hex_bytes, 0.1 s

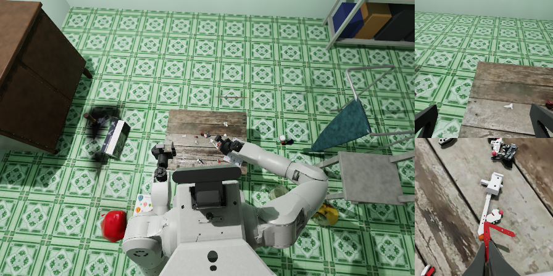R 76 1328 421, -44 84 31, 58 1 81, 4. L -270 1133 375, -4 35 94, 100 0 5, 89. Camera 1391, -1 94 34, 100 1 0

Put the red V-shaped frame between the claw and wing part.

80A74D7ED7E481D812FFF800800800800800800030
